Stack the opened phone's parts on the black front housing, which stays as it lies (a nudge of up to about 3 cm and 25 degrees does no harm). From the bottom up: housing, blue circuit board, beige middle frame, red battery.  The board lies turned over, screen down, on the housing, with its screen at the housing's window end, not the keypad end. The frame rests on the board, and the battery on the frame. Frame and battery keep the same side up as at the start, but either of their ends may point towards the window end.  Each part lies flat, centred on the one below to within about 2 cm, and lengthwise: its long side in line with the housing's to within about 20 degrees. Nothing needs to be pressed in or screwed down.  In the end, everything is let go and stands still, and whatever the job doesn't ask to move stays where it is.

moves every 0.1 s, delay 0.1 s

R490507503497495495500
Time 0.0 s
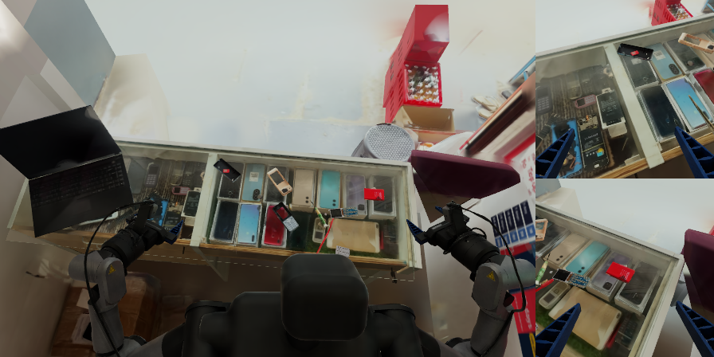C564 R619749337470559575592497540101e629743234 L418752339533560573591500459101e405742235

R480514506495489491500
R469519509493483487500e520467513
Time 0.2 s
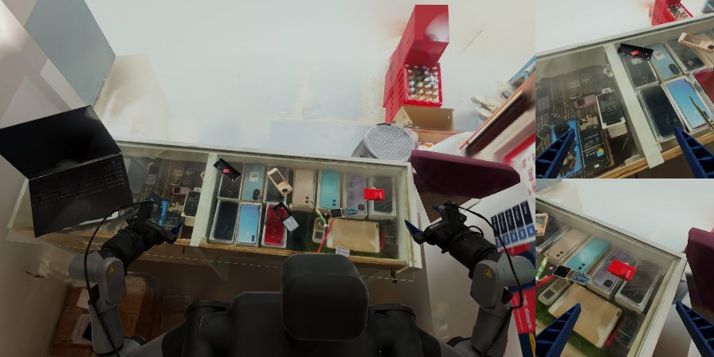C564 R616752338468564570588493547101e631740235 L418752339533560573591500459101e405742235

R465523511492481485500e523456520
R462529509490479484485
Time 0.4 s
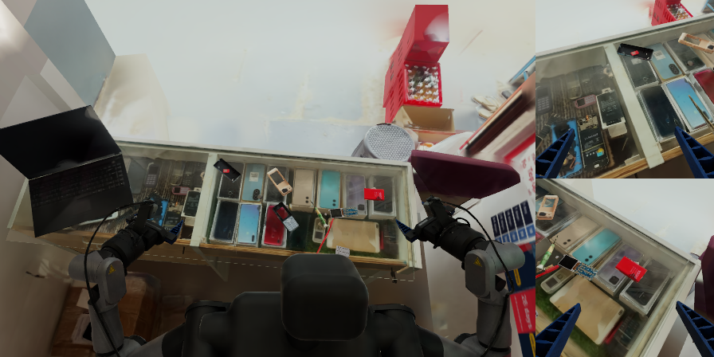C564 R609756341466571562580487559101e635733240 L418752339533560573591500459101e405742235

R460529511490477485485
R460526513491475486469
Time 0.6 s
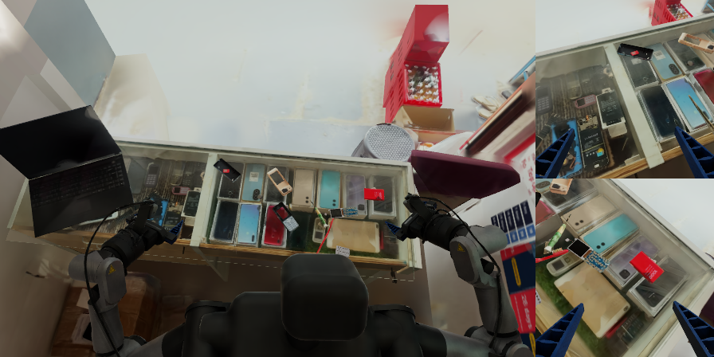C564 R600763343465579550567484572087e639725248 L418752339533560573591500459101e405742235

R460525513491474488476e501457559
R460525514491474490488e490478564
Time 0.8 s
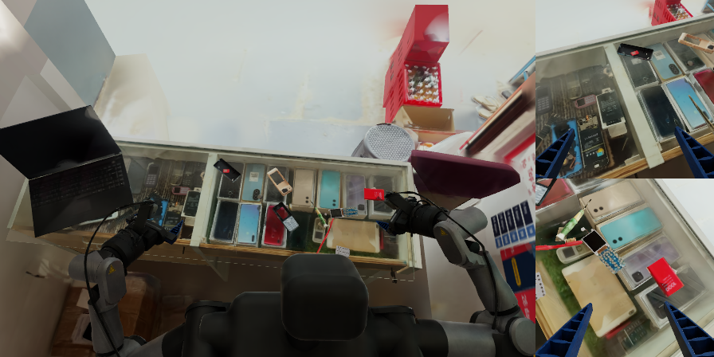C564 R591768346463585538551485585065e639718259 L418752339533560573591500459101e405742235

R461525515491473490500
R456523517492471493500
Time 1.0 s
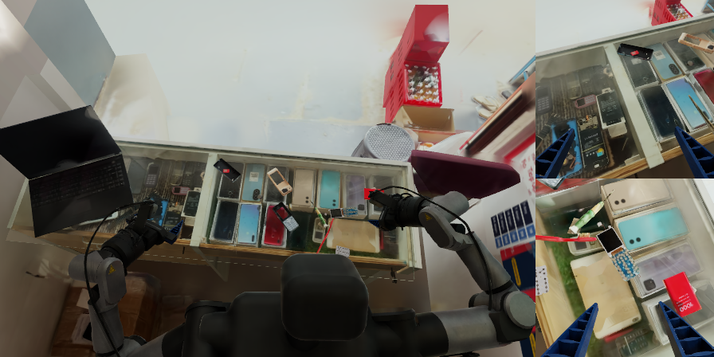C564 R586775348464590523533489594064e636719273 L418752339533560573591500459101e405742235

R453520518493472497500
R463521514494479499500e466507546
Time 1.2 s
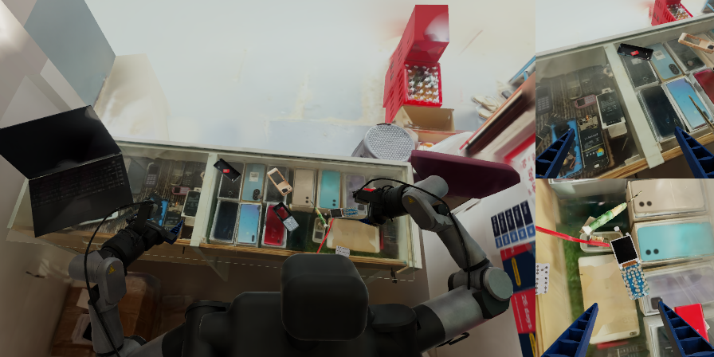C564 R576780351463592510512494599064e629723285 L418752339533560573591500459101e405742235

R470521510495483499500e470500536
R483520507496488498500
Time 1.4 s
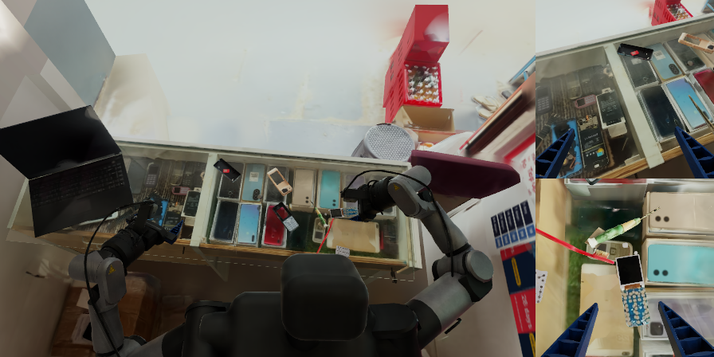C564 R570784354462593502499497600064e623724293 L418752339533560573591500459101e405742235

R487517505497493500500
R494509502499497500500
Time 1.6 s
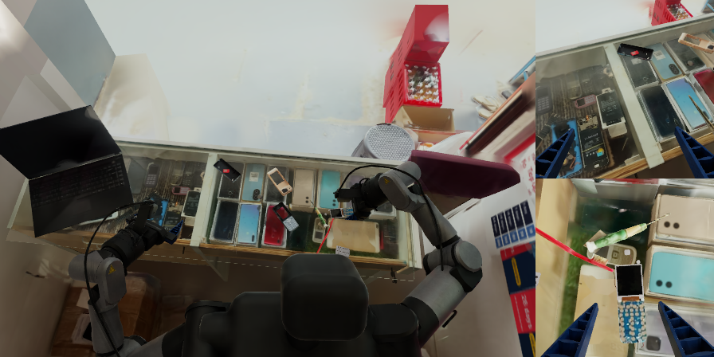C564 R568788355462593498494500600064e620725296 L418752339533560573591500459101e405742235

R498503500e500494502
Re502493501
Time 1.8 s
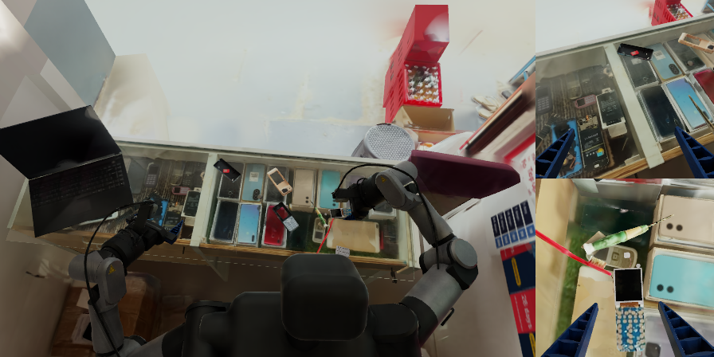C564 R567789355462592497493500600064e619725297 L418752339533560573591500459101e405742235

R502500501
hold
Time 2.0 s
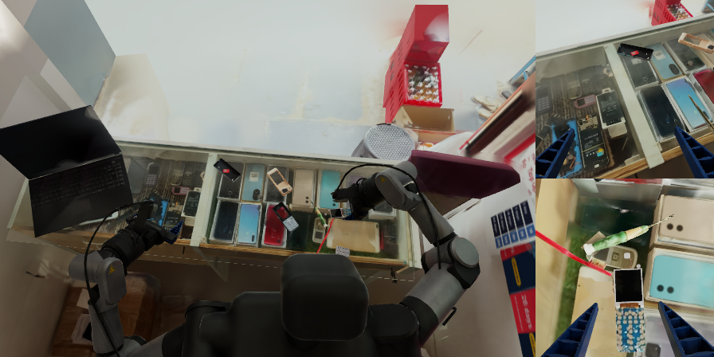C564 R567789355463593497493500600064e620724297 L418752339533560573591500459101e405742235

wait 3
R500501500
R500503501
R500505501
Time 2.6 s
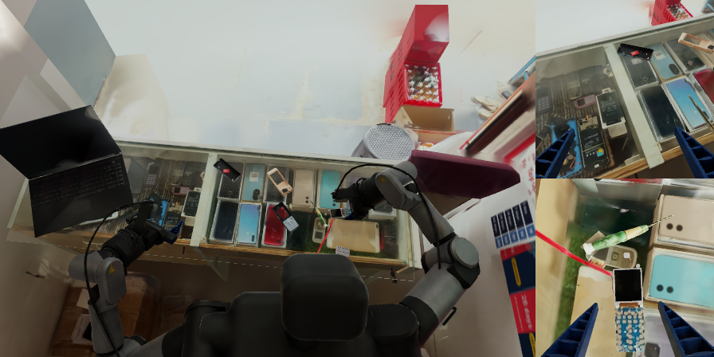C564 R567789355463593498493500600064e619724297 L418752339533560573591500459101e405742235

R499506501e501489502
R499504500e502486503
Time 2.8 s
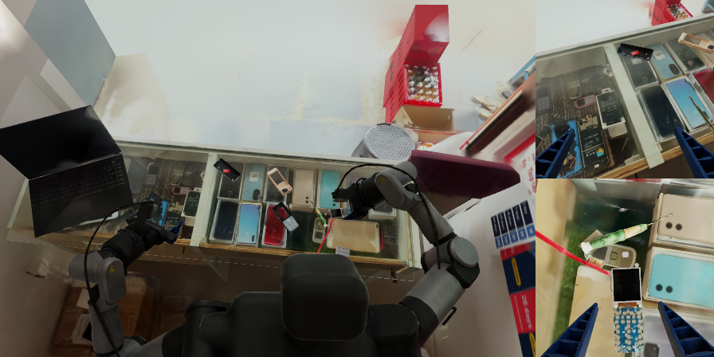C564 R566790355461592497493500600064e620723298 L418752339533560573591500459101e405742235

R504503501
R501504501
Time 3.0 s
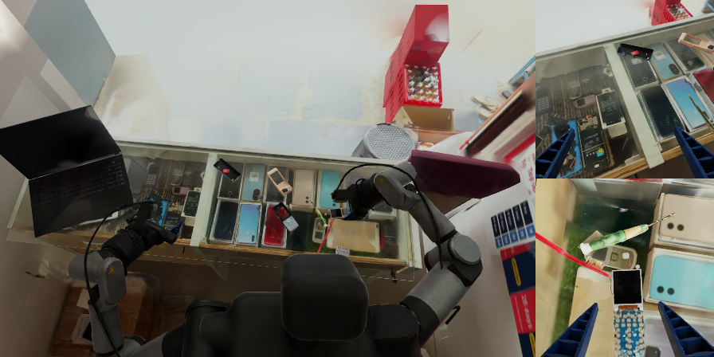C564 R567791355463593498493500600064e620721298 L418752339533560573591500459101e405742235

R500505501
R499505500e499493503
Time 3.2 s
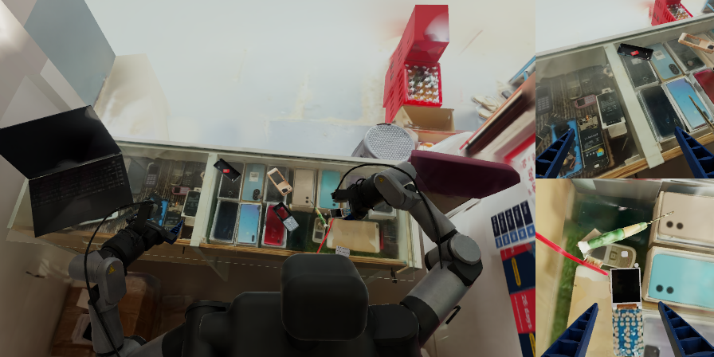C564 R567791356463593498493499600064e620721298 L418752339533560573591500459101e405742235

R499504499e500490503
R502503501500499499500
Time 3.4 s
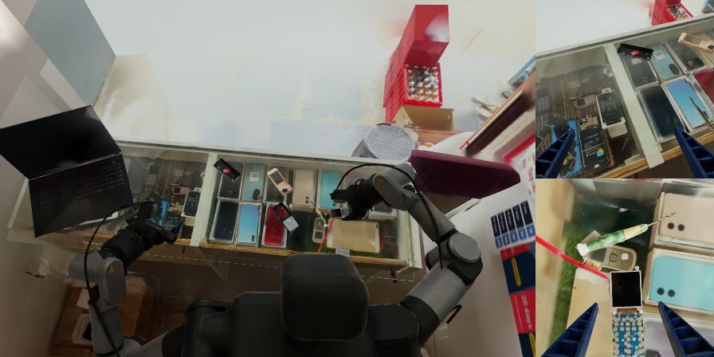C564 R567792355462593497493500600064e620720298 L418752339533560573591500459101e405742235

R501504501
R500505500
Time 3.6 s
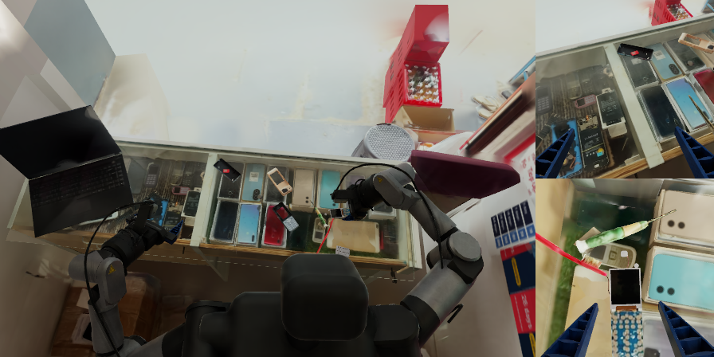C564 R567793356463593497492500600064e620719299 L418752339533560573591500459101e405742235

R499505500
R499504500e499495502
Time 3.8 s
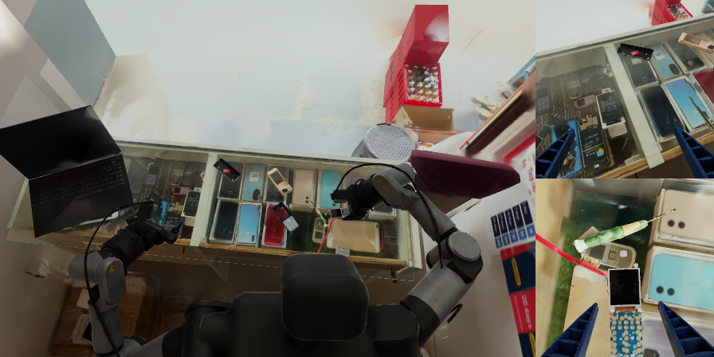C564 R567793356463593497492500600064e619719299 L418752339533560573591500459101e405742235

R500505500e499493502
R502504501
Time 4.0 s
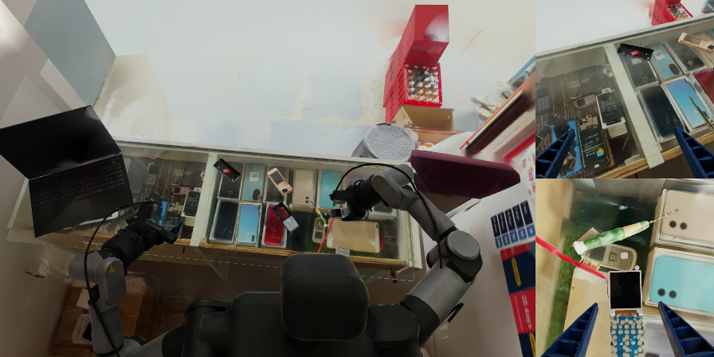C564 R566794356462593497492500600064e619718299 L418752339533560573591500459101e405742235

R501504500
R500503500
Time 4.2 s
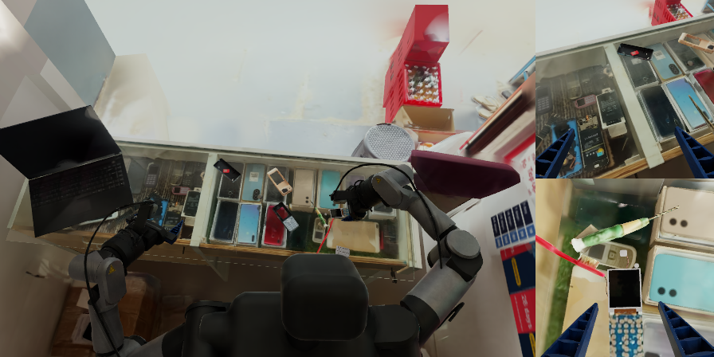C564 R567795356463593497492500600064e619718299 L418752339533560573591500459101e405742235

R500504500
R500505499
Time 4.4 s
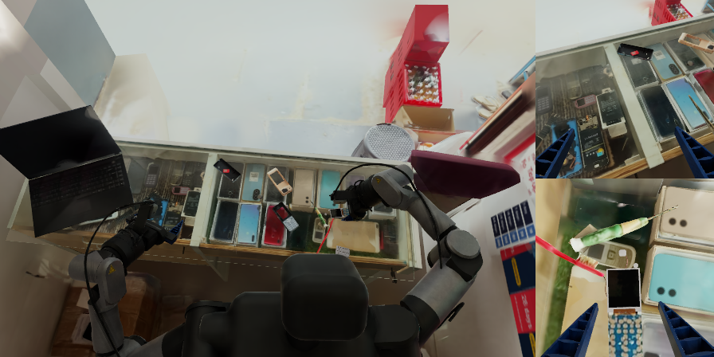C564 R567795356463593497492500600064e619718299 L418752339533560573591500459101e405742235

R500505499
R500505499
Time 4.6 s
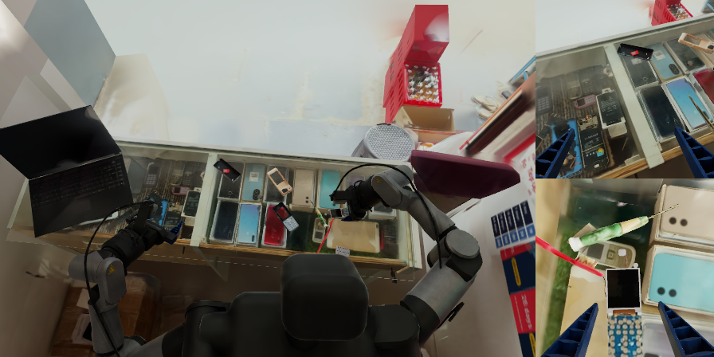C564 R567796356463593497492500600064e619718299 L418752339533560573591500459101e405742235

R500500500
hold
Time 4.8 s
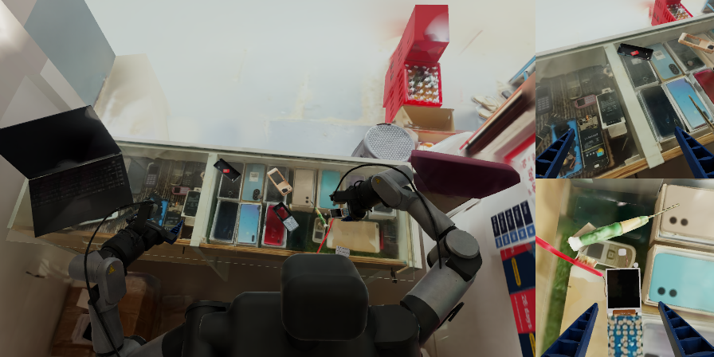C564 R567796356463593497492500600064e619718299 L418752339533560573591500459101e405742235

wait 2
R500500500500500500460
R500500500500500500460
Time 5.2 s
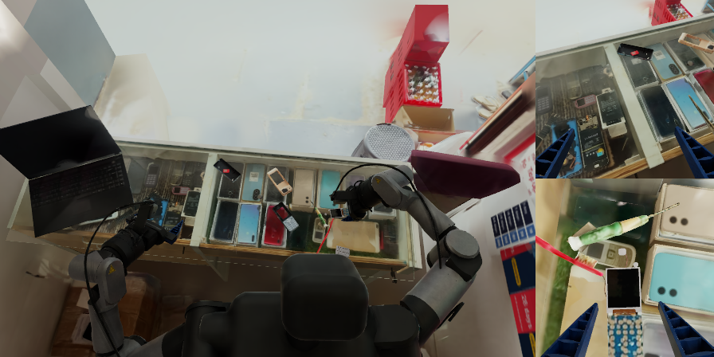C564 R567796356463593497492500600050e619718299 L418752339533560573591500459101e405742235

R500500500500500500475
R500500500500500500490
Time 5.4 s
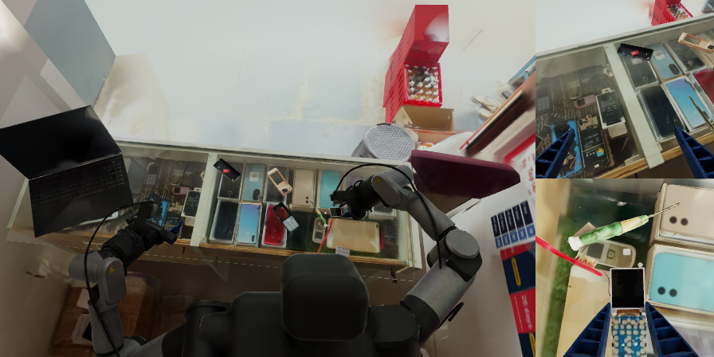C564 R567796356463593497492500600035e619718299 L418752339533560573591500459101e405742235

R500500500500500500490
R500500500500500500490
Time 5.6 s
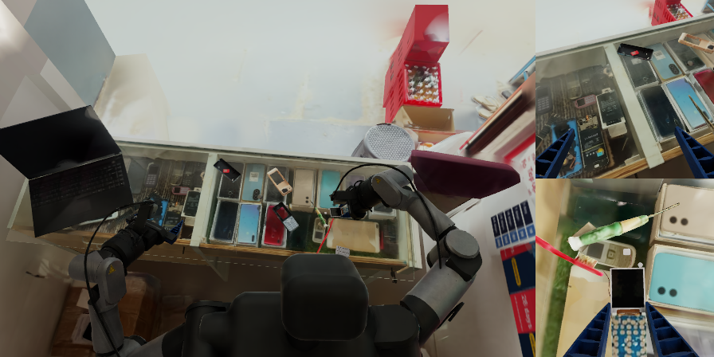C564 R567796356463593497492500600035e619718299 L418752339533560573591500459101e405743234

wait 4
R499493500 L508502499504505502500
R499486500 L515504498507511504500
R495480500499503503490 L522506496510515505500e507503486
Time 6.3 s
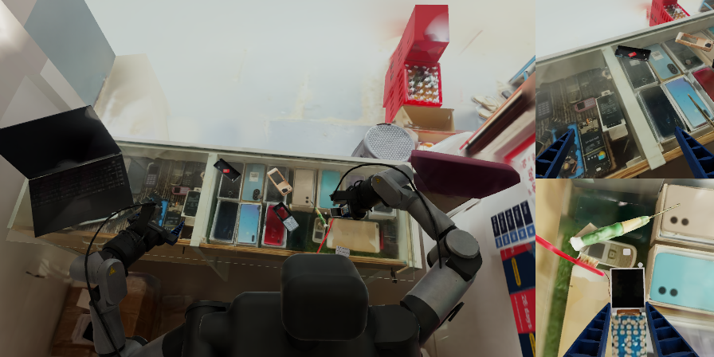C564 R567794356463593497492500600035e619717299 L421753338537558573587505452101e407744233

R491479498497506505490 L525505496512516506500e508502484
R484480496494509507490 L527510493512517506500
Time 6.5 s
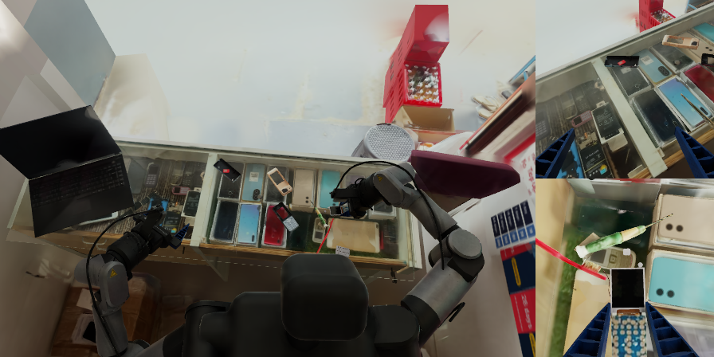C564 R565790355459591496497502600035e620716299 L426754337543552573580515442101e408745231

R478480495493512510490 L529509495514519507500
R472483493490515513490 L530507496515519507500
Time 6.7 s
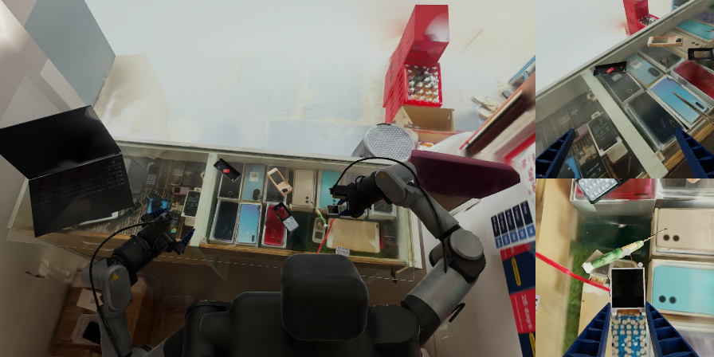C564 R560785355452588496505508600035e620716299 L432756336551547572570526433101e411749230

R469487491487517514490 L530505497516519507500e510510497
R467488490485517515490e502505497 L530505497517518507485e508507497
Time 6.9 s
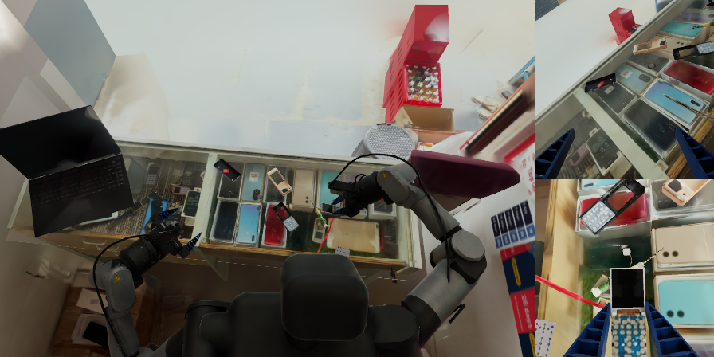C564 R554782353443582495517518597035e620717298 L439756335559541570557539428101e414752229

R466488490485517515490e502507497 L528508495516517507485
R468490490483516514490 L528507496517517506471
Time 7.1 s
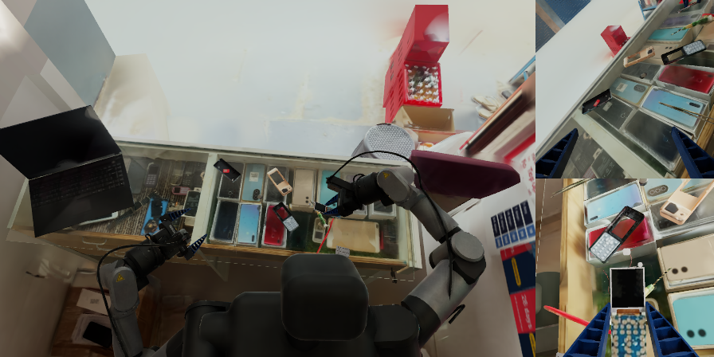C564 R546779352433574494526531591035e621718298 L445758334566536566545551427088e416754229

R467489489482515515490 L529504498518517506478
R466488490481514515490 L530503498519517506487e505507505
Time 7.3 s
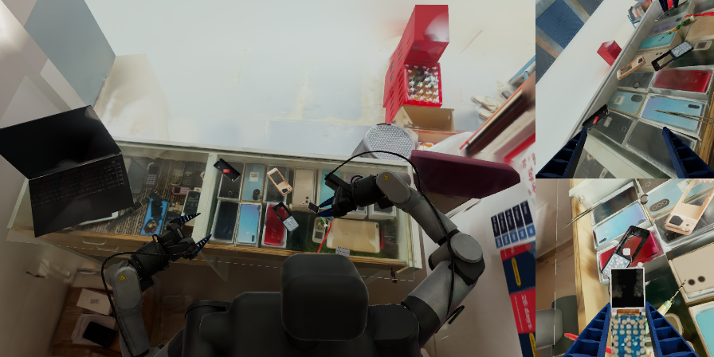C564 R539777350424565493532546583035e621721297 L450759333572531562533564430067e418757231

R466488489480513515490 L530503498519517506500e501503504
R466488490480511515490 L529505497518515505500
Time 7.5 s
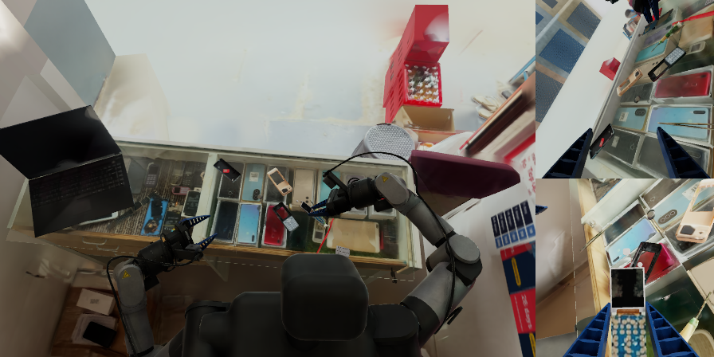C564 R532774348416554493533561572035e620724297 L457760332579525556521575437064e419759232

R466488489479510515490 L529503498520515504500
R466488490478510514490 L530502498521515504500e504507512
